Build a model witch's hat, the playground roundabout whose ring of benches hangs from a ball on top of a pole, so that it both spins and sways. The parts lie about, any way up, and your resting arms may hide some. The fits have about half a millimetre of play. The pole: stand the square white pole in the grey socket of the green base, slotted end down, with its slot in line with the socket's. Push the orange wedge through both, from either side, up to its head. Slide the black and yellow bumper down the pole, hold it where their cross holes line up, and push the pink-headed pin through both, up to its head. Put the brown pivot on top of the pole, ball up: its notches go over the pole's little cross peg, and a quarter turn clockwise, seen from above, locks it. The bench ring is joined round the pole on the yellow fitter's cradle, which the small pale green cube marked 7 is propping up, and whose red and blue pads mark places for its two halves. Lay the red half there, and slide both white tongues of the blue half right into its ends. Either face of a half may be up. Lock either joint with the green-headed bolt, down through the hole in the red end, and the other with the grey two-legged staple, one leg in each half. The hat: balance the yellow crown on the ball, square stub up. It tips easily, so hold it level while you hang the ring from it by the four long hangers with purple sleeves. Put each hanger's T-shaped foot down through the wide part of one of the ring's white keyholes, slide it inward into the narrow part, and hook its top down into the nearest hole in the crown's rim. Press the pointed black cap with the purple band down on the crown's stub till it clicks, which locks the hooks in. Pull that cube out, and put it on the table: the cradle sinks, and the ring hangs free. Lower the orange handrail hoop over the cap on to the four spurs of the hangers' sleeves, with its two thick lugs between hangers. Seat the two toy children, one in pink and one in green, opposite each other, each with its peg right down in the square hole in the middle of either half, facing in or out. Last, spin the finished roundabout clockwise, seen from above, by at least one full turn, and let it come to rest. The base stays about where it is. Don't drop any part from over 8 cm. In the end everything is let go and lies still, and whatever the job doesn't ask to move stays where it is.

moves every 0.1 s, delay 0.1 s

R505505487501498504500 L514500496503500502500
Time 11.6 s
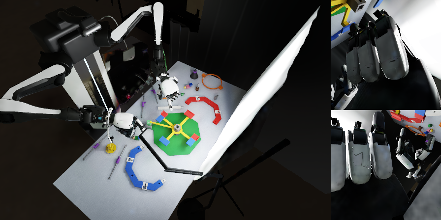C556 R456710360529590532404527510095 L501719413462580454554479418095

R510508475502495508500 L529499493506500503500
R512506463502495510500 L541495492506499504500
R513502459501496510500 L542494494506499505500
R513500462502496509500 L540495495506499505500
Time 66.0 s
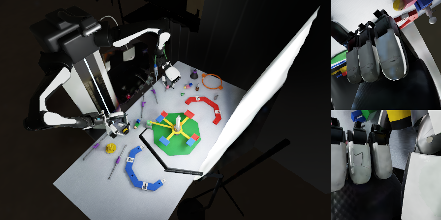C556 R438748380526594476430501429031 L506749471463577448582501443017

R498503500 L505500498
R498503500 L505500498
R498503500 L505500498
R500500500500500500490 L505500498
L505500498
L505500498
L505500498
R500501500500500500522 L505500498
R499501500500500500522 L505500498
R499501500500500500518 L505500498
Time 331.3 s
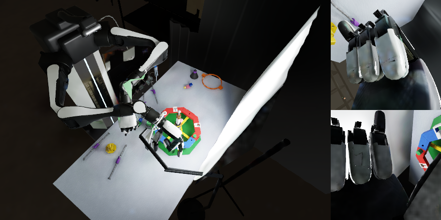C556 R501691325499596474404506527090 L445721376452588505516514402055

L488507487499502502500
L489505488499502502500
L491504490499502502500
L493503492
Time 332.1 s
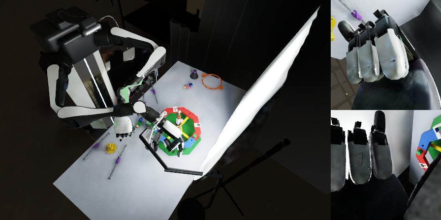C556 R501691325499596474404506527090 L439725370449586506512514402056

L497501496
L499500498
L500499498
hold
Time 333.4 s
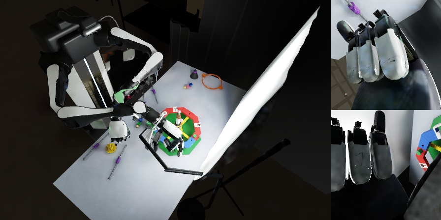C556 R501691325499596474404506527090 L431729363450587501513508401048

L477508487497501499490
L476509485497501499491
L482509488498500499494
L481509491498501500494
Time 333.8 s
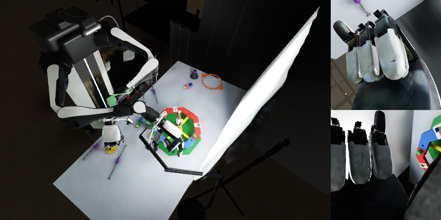C556 R501691325499596474404506527090 L424732357451587497513503401039

L484509491498501499495
L486510492498500499500
L489507494
L494508498
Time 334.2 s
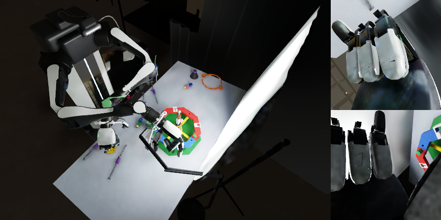C556 R501691325499596474404506527090 L418735354451587494512500401034

L498508499
L500509501
L500509501
L499509501
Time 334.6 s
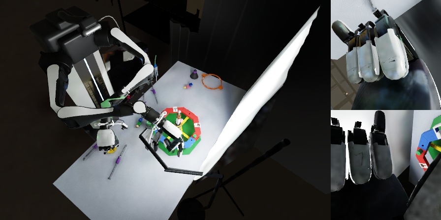C556 R501691325499596474404506527090 L417737354452587494512500401034

L499509500
L499506500
L500503501
hold
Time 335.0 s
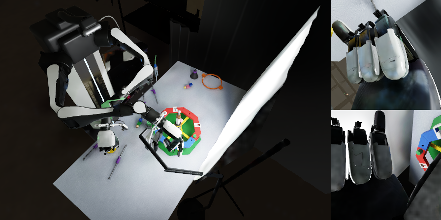C556 R501691325499596474404506527090 L417740354452587494512500401034

L500501501500501500467
L500501500500501500467
L500500500500500500481
L501500501500500500490
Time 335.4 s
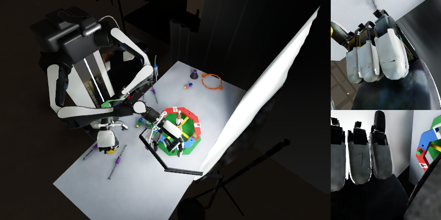C556 R501691325499596474404506527090 L416740354451587494511500401014

L500500501500500500490
L500500500500500500490
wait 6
R500501509505501497500 L500501500
R500502519509501495500 L500502500
R501501529512501493500
R502501534515501492500
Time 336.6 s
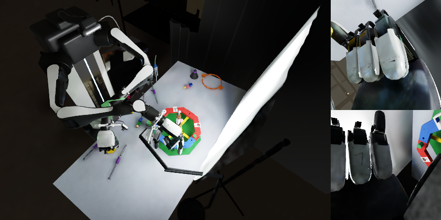C556 R502692331504598482405509529091 L416740353451587494511500401014

R502500534515501492500
R502500534515501492500
R501501534515501492500
R501502535515501492500
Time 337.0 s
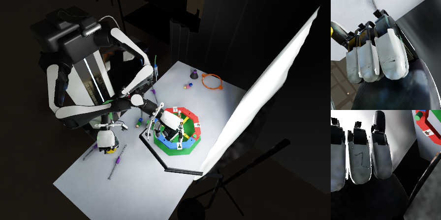C556 R503693345515599505407513533091 L416740353451587494511499401014

R501503535515501492500
R501503535515501492500
R499502520508500495500
R498502506
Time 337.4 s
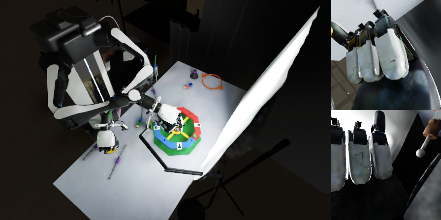C556 R505694359528593526409516539091 L416740353451587494511499401014

R498501498 L505486502
R499501497 L509472503500499500490
R499501498 L505474501
R500501498 L513470502497500499490
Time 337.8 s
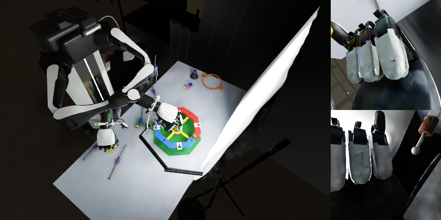C556 R504694360528592526409517538091 L416737356450587496511502401014

L517470511
L519470515
L521469517
L520469521
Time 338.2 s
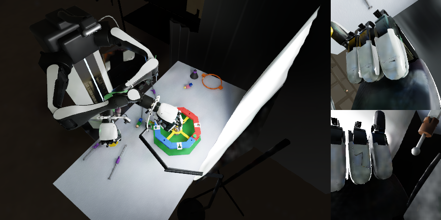C556 R504694360528592526409517538091 L422728360451587496511502401014

L520470524499499500490
L514478515
L513481516499500499490
L514480523500500498490
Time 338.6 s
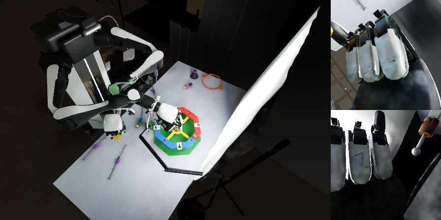C556 R504694360528592526409517538091 L429720368451587496512502401014

L513476530500501498490
L511482519
L513486519500499497490
L516487526502499495490
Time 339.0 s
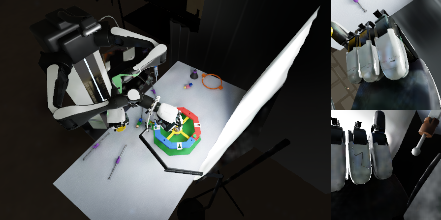C556 R504694360528592526409517538091 L434715377454589497512503401014

L515485532502499495490
L512488520500499497490
L515490519501498496490
L520490523502497494490
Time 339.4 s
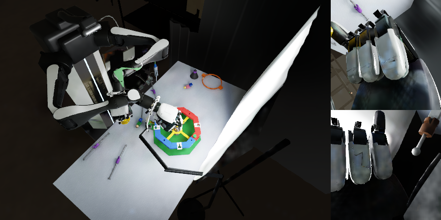C556 R504694360528592526409517538091 L439712386459591500513507401014

L523490528502496493490
L516492518501497495490
L519491516501496496490
L526490517501495494490
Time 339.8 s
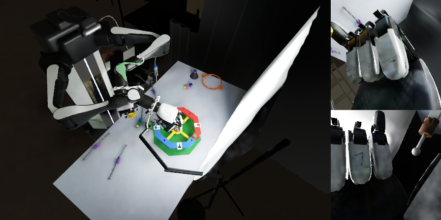C556 R504694360528592526409517538091 L446710395466594503519510402014

L530489520501493493490
L522492513500495495490
L522490510499494497490
L528487510499492496490
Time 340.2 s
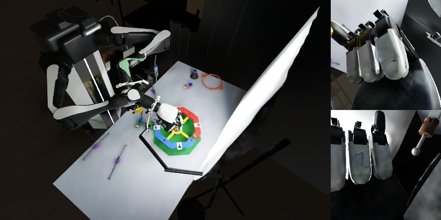C556 R504694360528592526409517538091 L456708401473596503526510404014

L535484511499490495490
L525489507499493496490
L524488504498492498490
L529485504497490498490
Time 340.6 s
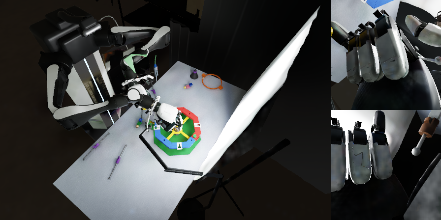C556 R504694360528592526409517538091 L466704405477597501536509407014

L535481503496488498490
L528486502497491498490
L527485499496491499490
L529481498495490500490
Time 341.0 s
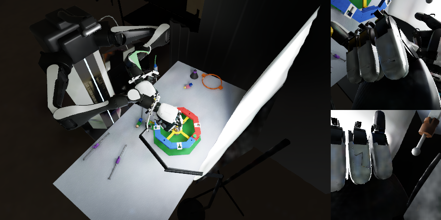C556 R504694360528592526409517538091 L477700406480598496547506412014

L534477496493488500490
L525484498495491500490
L523483495495492501490
L525478492493492502490
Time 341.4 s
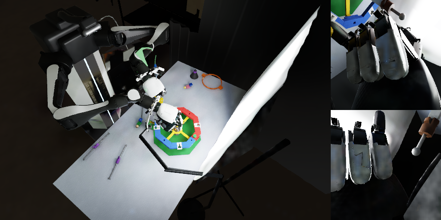C556 R504694360528592526409517538091 L486694404480597488558502418014

L531473488491491502490
L521481493493493501490
L518481490494494502490
L519477485493495502490
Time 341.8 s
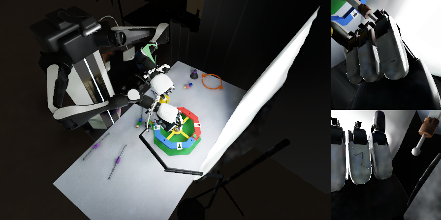C556 R504694360528592526409517538091 L495687401479595479566498425014

L525470480491494502490
L516479486493496501490
L514480485494497502490
L515476481494497503490
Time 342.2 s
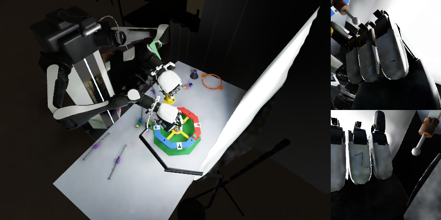C556 R504694360528592526409517538091 L503680397477592470571495430014

L521470476492496504490
L514478483494498502490
L512483481497500503490
L512485477499501504490
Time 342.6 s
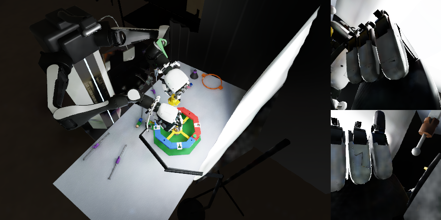C556 R504694360528592526409517538091 L509673390474589463574494433014

L513483474498500504490
L511484478497500503490
L506487484498501502490
L504495488499501502490
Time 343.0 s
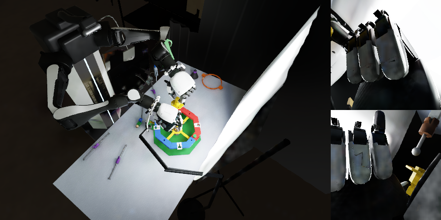C556 R504694360528592526409517538091 L514669383469588463574498433014

L503500490
L503502492
L502503493500501501490
L501502493
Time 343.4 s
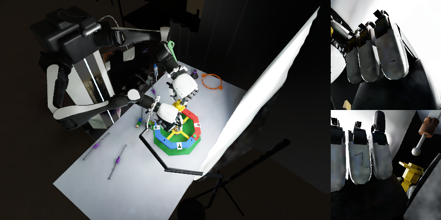C556 R504694360528592526409517538091 L515670380467587463574500433014

L502501493499501501490
L502501493499502501490
L501500495
L500498497
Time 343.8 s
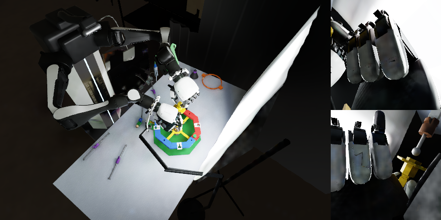C556 R504694360528592526409517538091 L516672378465586464573501432014

L499497498
L499496498
L499496498
L499497498
L499498499
hold
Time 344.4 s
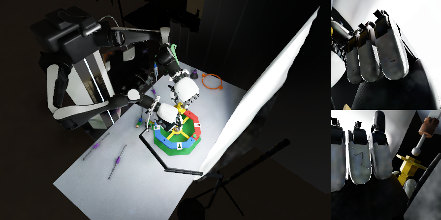C556 R504694360528592526409517538091 L516672377465586464573501431014

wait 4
L500502499500499499490
L500504498
L501505500
L501505501
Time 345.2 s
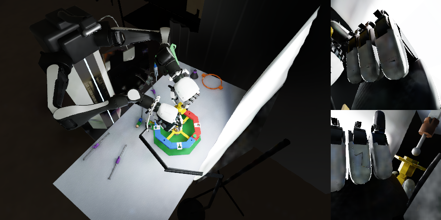C556 R504694360528592526409517538091 L516672377466586463574500432014

L502505502500499500490
L502506502
L501507502
L501506501
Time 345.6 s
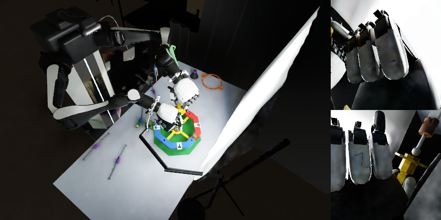C556 R504694360528592526409517538091 L516673376466586463573500432014

L501507502
L501508501
L501509502
L501509502
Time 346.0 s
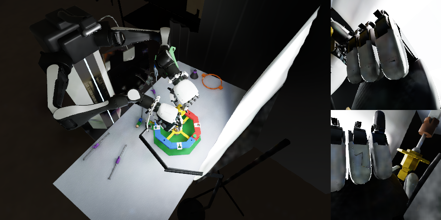C556 R504694360528592526409517538091 L516676376466586463573500432014

L501509501
L501509501
L501508501
L501507502
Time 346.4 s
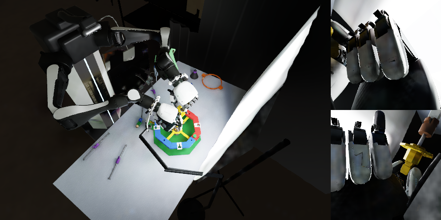C556 R504694360528592526409517538091 L516679376466586463573500432014

L501506502
L501506501
L501506501
L501506501
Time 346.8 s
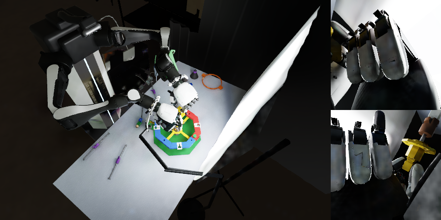C556 R504694360528592526409517538091 L516680376466586463573500432014

L501507502
L500508502
L500500500500500500490
hold
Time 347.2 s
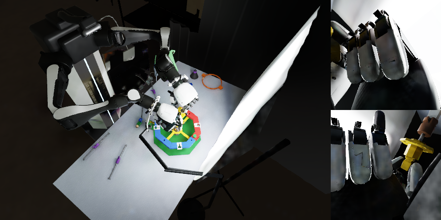C556 R504694360528592526409517538091 L516680376467586462573498432014

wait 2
R491492498500500495500 L500502501500500500522
R483484496500500491500 L500501501500500500522
R473479492500501488500 L500501501500500500514
R468476489500501487500 L500501500500500500510
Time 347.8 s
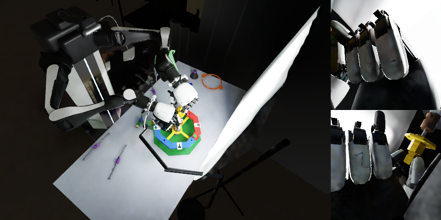C556 R501691360535590526411524538091 L516680376467586462573498432021

R473482489499501490500 L500501500500500500507
R484492491500501496500 L501485500500500500506
R493498495 L501470499499501500505
R499499499 L501473497498500500505
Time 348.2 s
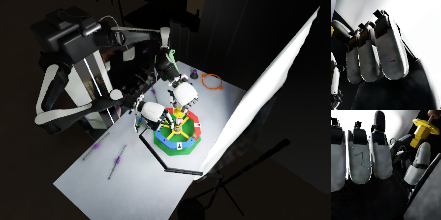C556 R493685356545586525414534539091 L516678377466586463573499432025

L511479503494504497509
L520483511492508495509
L522484513491506496508
L530487517490505493509
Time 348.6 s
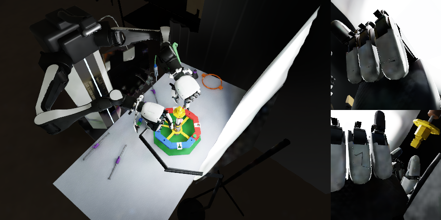C556 R493685356545586525414534539091 L520670378467585460566490426028

L532489516489508490508
L534496515490508487509
L536504514492506485508
L532513511496506483508
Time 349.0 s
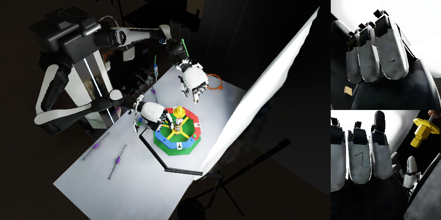C556 R493685356545586525414534539091 L532666382476585452554470421033

L528518508498506483507
L524522506500506483507
L522525505501507482506
L518530506503508482507
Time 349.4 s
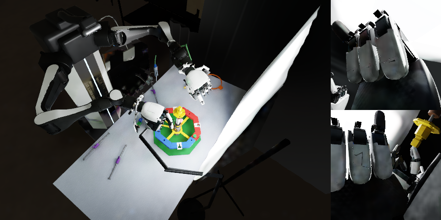C556 R493685356545586525414534539091 L542673384493588452536457417037

L515533507504508483506
L511536509505508484507
L508537510505508485506
L505528508503506491505
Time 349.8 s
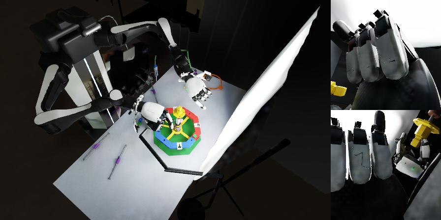C556 R493685356545586525414534539091 L547686386510590457515456412039

L502527511503506493506
L501529515503507492506
L500534519504508492505
L497527525503508495508
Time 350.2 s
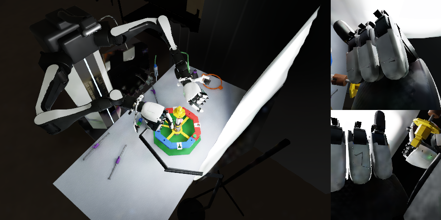C556 R493685356545586525414534539091 L547698390516590459501458409041

L495520531501508498507
L494516534500508499506
L490508535501510499508
L484500534501512499508
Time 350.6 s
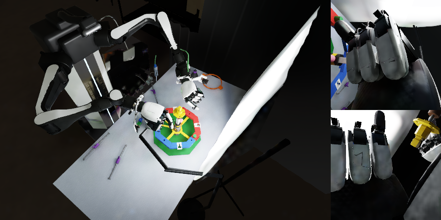C556 R493685356545586525414534539091 L544707401514590459489460409044

L484495532501511498507
L480501528503513496507
L475508525506516494506
L481508516505512496505
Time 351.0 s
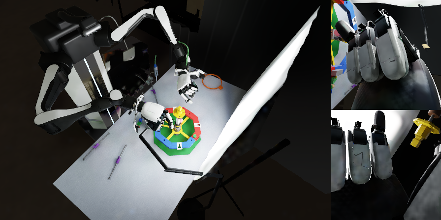C556 R493685356545586525414534539091 L537707413510591459472463411048

L481511514504511497506
L477515516505513496506
L479515514505512497505
L479516513505511497506
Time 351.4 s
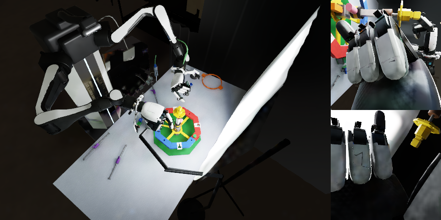C556 R493685356545586525414534539091 L529712419508593464455471415050

L477518514504512497505
L475521515505513498505
L475521516505513498506
L474522518504513497506
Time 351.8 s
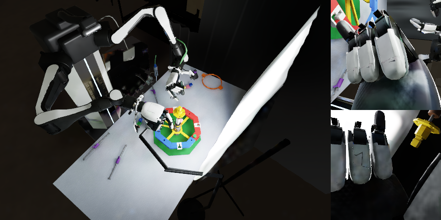C556 R493685356545586525414534539091 L522718425509594468441479422051

L475521519504512498505
L474522520504512498506
L474521521502512497506
L472522522502512498506
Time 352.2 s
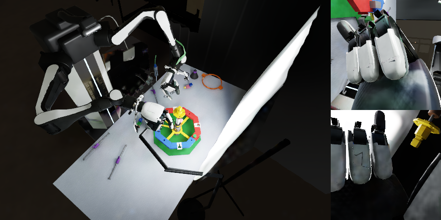C556 R493685356545586525414534539091 L514725432510595470427486433053

L480516514502508500505
L481515515501507499506
L479516519500509496506
L473520525501511497505
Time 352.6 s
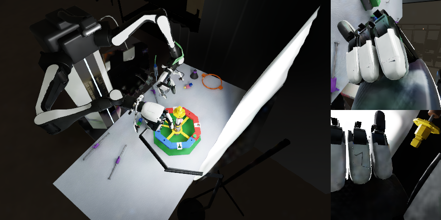C556 R493685356545586525414534539091 L507731439511594469419491443054

L479515516501507500505
L479513516500507499505
L477513520497509496505
L473516525498510496500
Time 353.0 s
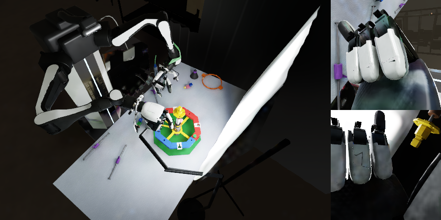C556 R493685356545586525414534539091 L499736446513593466412495453055

L478514518500506499500
L482510515500504499500
L484507513498504498500
L485507514499504499500
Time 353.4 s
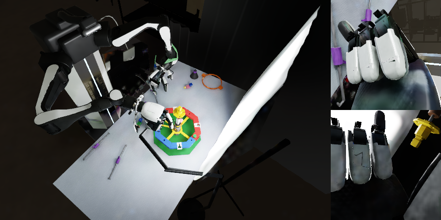C556 R493685356545586525414534539091 L492740453514591462407499462056

L486506512499504499500
L489505509499503499500
L490504507500502500500
L492503506499502500500
